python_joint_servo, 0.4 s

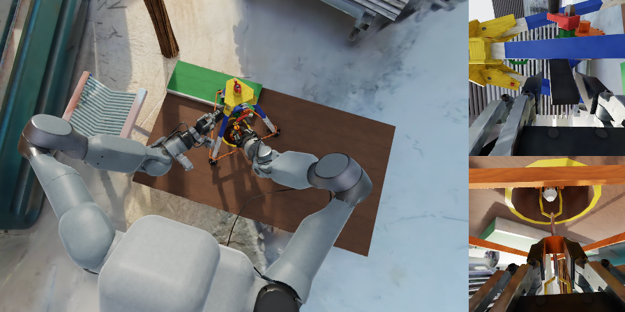R joints -157 -73 66 87 -74 -16 -17, 538 39 213, 51 53 -67, -72 70 1, 22. L joints -10 -37 99 -107 5 28 -51, 525 82 420, 84 -54 0, 0 0 -100, 40. Camera 115 -83 1541, 23 7 -97, 30 -95 0
right.servo_j([-2.743, -1.281, 1.157, 1.511, -1.288, -0.284, -0.289])
right.gripper.move(0.022)
left.servo_j([-0.178, -0.644, 1.721, -1.866, 0.081, 0.491, -0.891])
left.gripper.move(0.040)

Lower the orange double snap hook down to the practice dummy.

right.servo_j([-2.759, -1.311, 1.149, 1.466, -1.253, -0.209, -0.266])
right.gripper.move(0.000)
left.gripper.move(0.041)
